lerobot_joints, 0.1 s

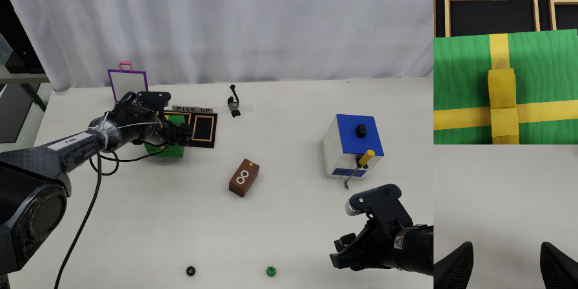R joints 16 68 -35 2 42 -3, 225 -227 133, 32 11 -94, 32 -95 0, 55. L joints -16 125 -85 7 28 -21, 496 169 53, 45 -5 -89, -2 -100 5, 89. Camera 75 18 655, 56 3 -83, 5 -100 0
{"right_j1.pos": 16.2, "right_j2.pos": 67.9, "right_j3.pos": -34.6, "right_j4.pos": 1.6, "right_j5.pos": 41.7, "right_j6.pos": -3.0, "right_grip.pos": 55, "left_j1.pos": -15.6, "left_j2.pos": 125.3, "left_j3.pos": -85.1, "left_j4.pos": 6.7, "left_j5.pos": 28.4, "left_j6.pos": -20.9, "left_grip.pos": 89}

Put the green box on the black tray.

{"right_j1.pos": 16.2, "right_j2.pos": 67.9, "right_j3.pos": -34.6, "right_j4.pos": 1.6, "right_j5.pos": 41.7, "right_j6.pos": -3.0, "right_grip.pos": 56, "left_j1.pos": -13.1, "left_j2.pos": 126.7, "left_j3.pos": -87.9, "left_j4.pos": 0.9, "left_j5.pos": 26.8, "left_j6.pos": -12.2, "left_grip.pos": 79}
